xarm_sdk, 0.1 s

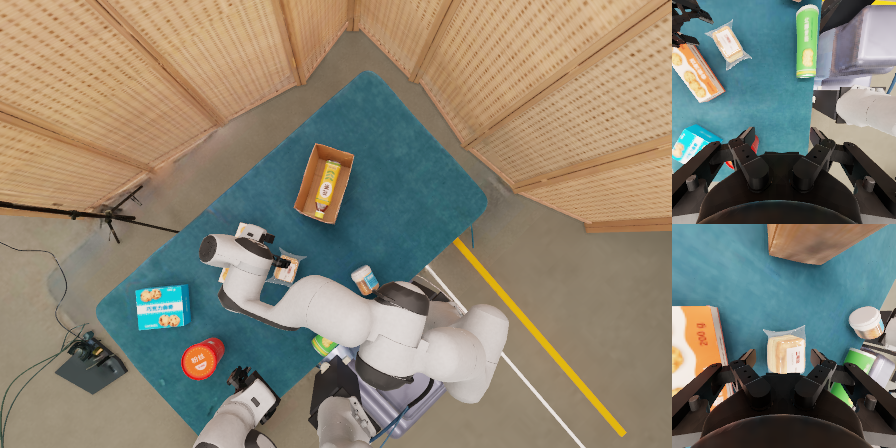R 555 6 94, -35 -18 -92, -82 -41 39, 85. L 324 240 297, -3 -1 -100, -100 1 3, 85. Camera 468 -185 1191, 3 -3 -100, -68 -73 0
right.set_servo_cartesian([555.5, 5.9, 93.7, 157.1, -0.2, -63.2])
right.set_gripper_position(847)
left.set_servo_cartesian([324.4, 239.7, 297.2, 178.1, -0.5, -90.7])
left.set_gripper_position(850)

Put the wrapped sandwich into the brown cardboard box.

right.set_servo_cartesian([541.4, -0.6, 62.1, 156.8, -0.1, -63.2])
right.set_gripper_position(848)
